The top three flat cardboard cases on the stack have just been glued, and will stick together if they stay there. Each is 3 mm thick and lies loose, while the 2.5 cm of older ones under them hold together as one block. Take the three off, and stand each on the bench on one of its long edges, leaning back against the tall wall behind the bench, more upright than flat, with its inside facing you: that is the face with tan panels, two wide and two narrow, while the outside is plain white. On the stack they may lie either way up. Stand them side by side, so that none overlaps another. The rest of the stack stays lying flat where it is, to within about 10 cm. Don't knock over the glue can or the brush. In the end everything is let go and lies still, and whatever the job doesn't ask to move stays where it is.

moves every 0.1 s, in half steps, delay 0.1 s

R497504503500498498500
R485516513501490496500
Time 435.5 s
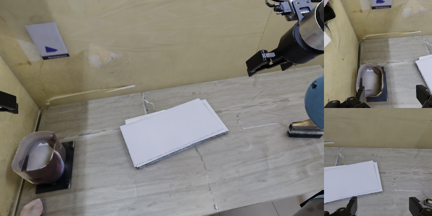C549 R567592355492588548598498520088 L405593323493588548599499516088

R467536527502480490500
R446562545502466484500
R424590558503452478500
R404618567505440472500
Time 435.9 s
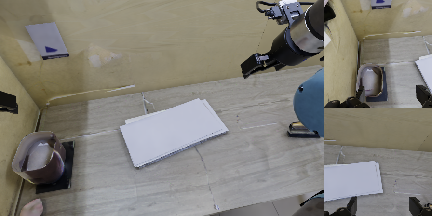C549 R563596358491588547596495527088 L405593323493588548599499516088

R387644569506428466500
R375668567507418463500
R367688556508408459500
R366704544508402457500
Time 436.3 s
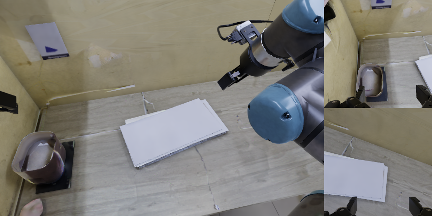C549 R550612366489588547583482553088 L405593323493588548599499516088

R368714526509398455500
R377718507511394453500
R387716489511394453500
R402710472513394454500
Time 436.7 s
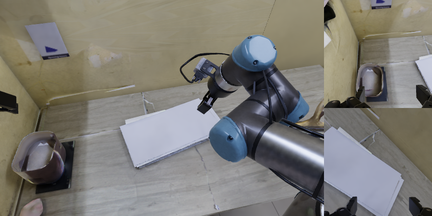C549 R534637370486588545550467580088 L405593323493588548599499516088

R420698458513398456500
R434682449514404458500
R450662443513410462500
R465640442512420466500
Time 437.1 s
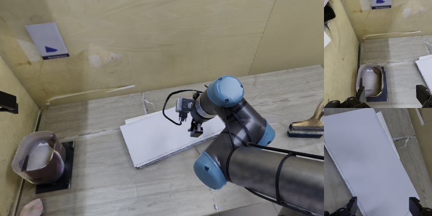C549 R524661366484589543506457590088 L405593323493588548599499516088

R476614447511430472500
R484590455508444477500
R490564467506460483500
R495540478505474489500
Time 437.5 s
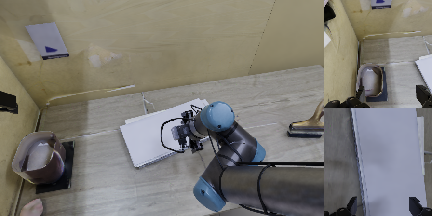C549 R520676360482589542473455585088 L405593323493588548599499516088

R497522487501486494500
R499512494501492496500
R499506496
hold
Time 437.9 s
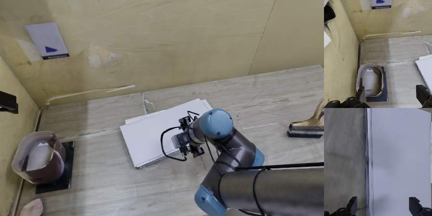C549 R520679358482589542465455582088 L405593323493588548599499516088

hold
hold
hold
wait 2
R496510499500500500465
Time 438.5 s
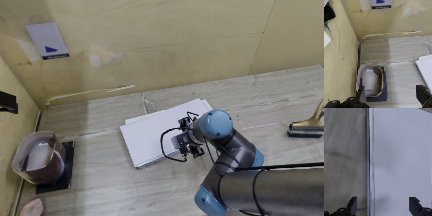C549 R520680357482589541464455582088 L405593323493588548599499516088

R492520498500498502465
R489530495500498502465
R487536495
R487534495500498500475
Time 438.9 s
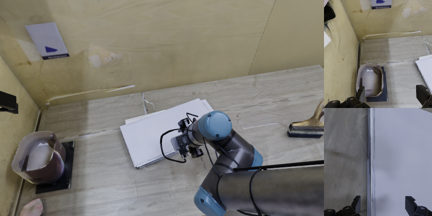C549 R519682357482589541464455582071 L405593323493588548599499516088

R488532499500498500489
R491530504
R492528508
R494526509
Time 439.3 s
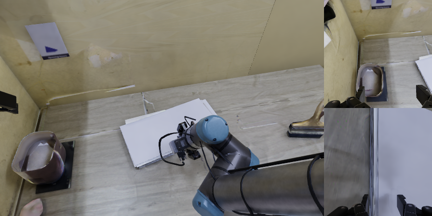C549 R517686357481589541463455581053 L405593323493588548599499516088

R495524511
R495520511
R495518511
R496516509
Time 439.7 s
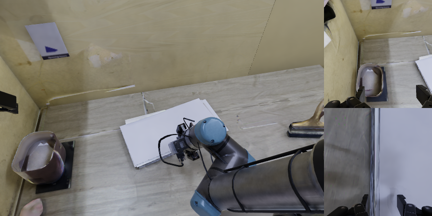C549 R517689358481589541463455581053 L405593323493588548599499516088

R496514509
R496514509
R496512507
R496510507
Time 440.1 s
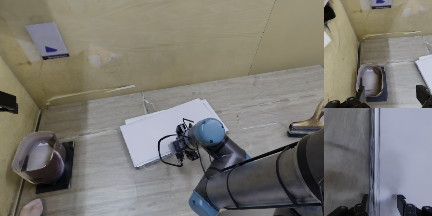C549 R517691359481589541463455581053 L405593323493588548599499516088

R496508507
R496508507
R497506505
R497506505
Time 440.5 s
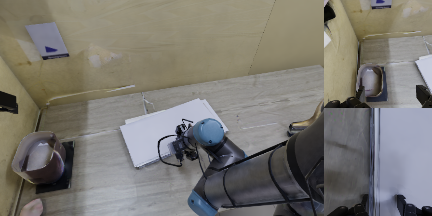C549 R516692360481589541463455581053 L405593323493588548599499516088

R497506503
R497506503
R497506503
R497506503
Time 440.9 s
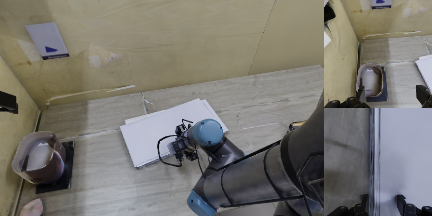C549 R516693360481589541463455581053 L405593323493588548599499516088

R497506503
R500508502
R500508502
R500510500
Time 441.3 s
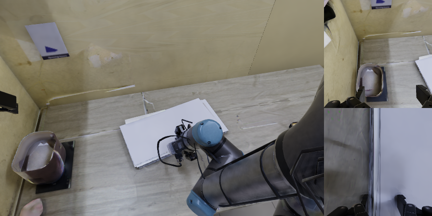C549 R516694360481589541463454581053 L405593323493588548599499516088

R502510500
R502508499
R500500500500500500500
hold
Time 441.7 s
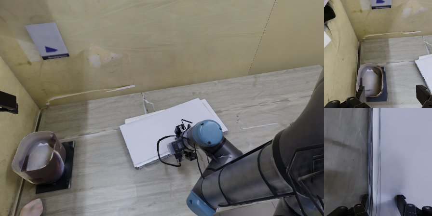C549 R515694360481589542463454581053 L405593323493588548599499516088

R500490500
R500490500
R502484499
R502480499
R502482499
R500486500
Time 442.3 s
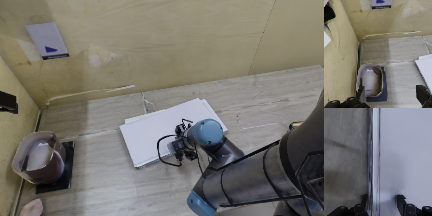C549 R516692360481589542463454581053 L405593323493588548599499516088

R500492500
R500494500
hold
hold
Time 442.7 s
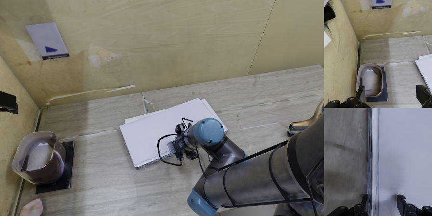C549 R516691360481589542463454581053 L405593323493588548599499516088

R500500502498500500500
R500504502
R498506501
R500508502
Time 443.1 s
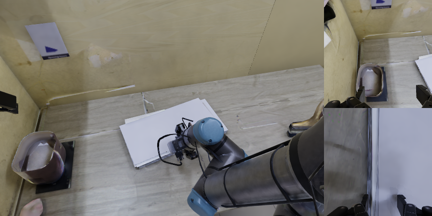C549 R516691360481589541463455581053 L405593323493588548599499516088

R500510500
R500510500
R500510502
R500510500
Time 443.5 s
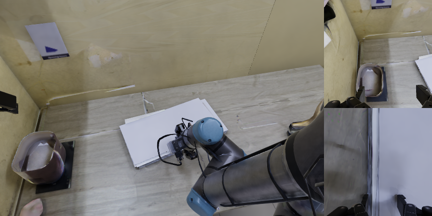C549 R516692360481589541463455581053 L405593323493588548599499516088

R500510500
R500510500
R500510500
R502508500
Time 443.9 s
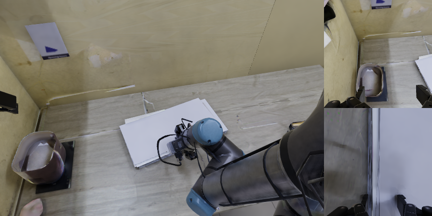C549 R515693360481589541463455581053 L405593323493588548599499516088

R502506500
R502504499
R502504499
R502504499
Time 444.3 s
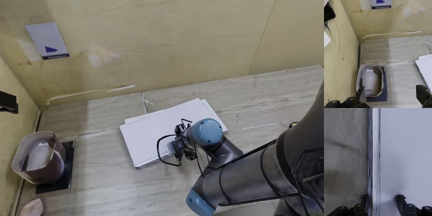C549 R515693360481589541463455581053 L405593323493588548599499516088

R502504499
hold
hold
hold
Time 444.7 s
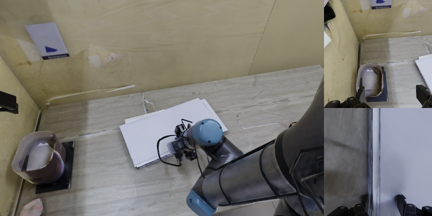C549 R515693360481589541463455581053 L405593323493588548599499516088

hold
R502496500
R500492500
R500494498
R500494498
R501496496
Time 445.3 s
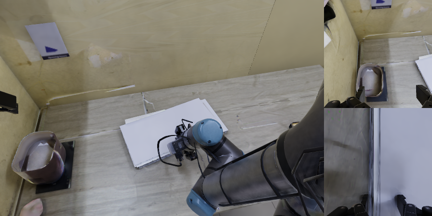C549 R516693360481589541463455581053 L405593323493588548599499516088

R502498492
R506498485
R507498479
R510496476
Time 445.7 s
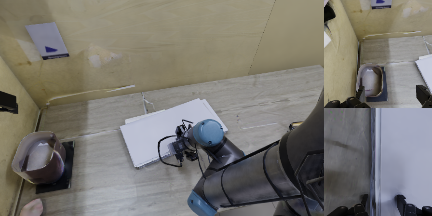C549 R516693359481589541463455581053 L405593323493588548599499516088

R511496472
R511496470
R511496470
R511496470
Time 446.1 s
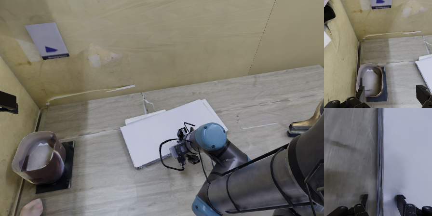C549 R518693356481589541463455581053 L405593323493588548599499516088

R511496470
R510496476
R507496481
R503490488
